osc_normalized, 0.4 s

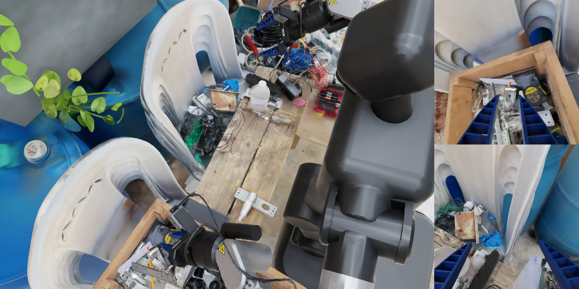R 349 -414 202, 76 31 -57, 39 -92 2, 102. L 371 337 244, 71 3 -70, -31 -89 -35, 30. Camera 196 433 1295, 14 -36 -92, -94 -35 0

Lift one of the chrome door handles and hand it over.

[0.000, 0.000, 0.000, 0.000, 0.000, 0.000, -1.00, -0.063, 0.087, -0.092, 0.106, 0.221, 0.220, 0.44]
